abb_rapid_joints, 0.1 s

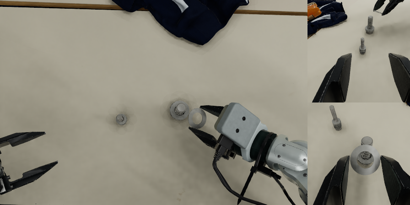R joints -30 -54 18 -22 47 39 30, 288 -71 78, 42 76 -50, 86 -51 -6, 35. L joints 2 81 5 -3 -61 -6 -64, 245 183 133, 35 -87 -34, -93 -37 1, 43. Camera 241 10 683, 13 0 -99, -3 -100 0
T_ROB_R: MoveAbsJ [-29.8,-54.2,18.2,-21.5,46.6,38.7,29.8], vmax, fine, tool0;
T_ROB_R: g_MoveTo 35.1;
T_ROB_L: MoveAbsJ [1.7,80.6,5.2,-3.1,-61.2,-6.2,-64.0], vmax, fine, tool0;
T_ROB_L: g_MoveTo 42.9;

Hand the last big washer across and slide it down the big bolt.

T_ROB_R: MoveAbsJ [-29.6,-54.8,18.4,-23.4,45.3,39.7,27.4], vmax, fine, tool0;
T_ROB_R: g_MoveTo 0.0;
T_ROB_L: MoveAbsJ [3.1,81.9,7.2,-2.9,-62.1,-5.3,-63.6], vmax, fine, tool0;
T_ROB_L: g_MoveTo 43.1;
